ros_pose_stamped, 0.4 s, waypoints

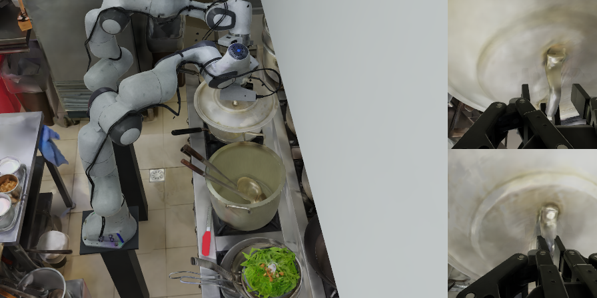R 526 48 538, 5 32 -95, -98 18 1, 11. L 530 96 541, -12 -47 -87, 98 -19 -3, 50. Camera 321 -1318 1968, 7 61 -79, 99 -11 0
right_pose: {position: {x: 0.5257, y: 0.0479, z: 0.5383}, orientation: {x: -0.633, y: 0.757, z: 0.107, w: 0.121}}
right_gripper: {position: 0.0110}
left_pose: {position: {x: 0.5303, y: 0.0959, z: 0.5412}, orientation: {x: 0.744, y: 0.619, z: -0.203, w: 0.149}}
left_gripper: {position: 0.0503}

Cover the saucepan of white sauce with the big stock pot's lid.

right_pose: {position: {x: 0.5257, y: 0.0480, z: 0.5383}, orientation: {x: -0.632, y: 0.757, z: 0.108, w: 0.122}}
right_gripper: {position: 0.0000}
left_pose: {position: {x: 0.5342, y: 0.0928, z: 0.5377}, orientation: {x: 0.740, y: 0.625, z: -0.197, w: 0.154}}
left_gripper: {position: 0.0504}
